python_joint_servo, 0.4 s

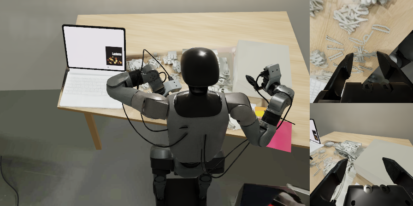R joints 7 -25 -57 -33 20 52 68, 231 -282 182, 88 37 -28, 38 -93 -5, 82. L joints -60 62 -57 -35 -96 79 21, 188 91 47, 10 -24 -97, -92 -38 0, 51. Camera -601 159 1236, 55 -2 -83, -3 -100 0
right.servo_j([0.126, -0.441, -0.987, -0.584, 0.349, 0.900, 1.183])
right.gripper.move(0.082)
left.servo_j([-1.052, 1.077, -0.987, -0.613, -1.672, 1.376, 0.373])
left.gripper.move(0.051)

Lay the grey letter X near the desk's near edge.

left.servo_j([-1.132, 0.960, -1.192, -0.654, -1.812, 1.289, 0.597])
left.gripper.move(0.047)
